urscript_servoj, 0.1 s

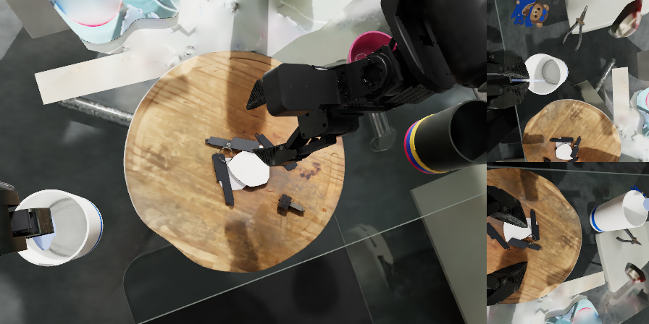R joints -91 -36 130 -120 -76 25 -13, 293 -16 166, 9 47 -88, 98 -19 0, 57. L joints -29 84 -46 -123 141 54 58, 253 285 251, -1 -12 -99, -11 -99 12, 3. Camera 203 141 867, 7 -18 -98, -32 -94 15
servoj([-1.5831, -0.6320, 2.2675, -2.0895, -1.3259, 0.4400, -0.2284]) # right
rq_move(101) # right
servoj([-0.5099, 1.4600, -0.8049, -2.1543, 2.4690, 0.9487, 1.0071]) # left
rq_move(248) # left

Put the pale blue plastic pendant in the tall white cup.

servoj([-0.5054, 1.4600, -0.8078, -2.1561, 2.4655, 0.9425, 1.0066]) # left
rq_move(255) # left
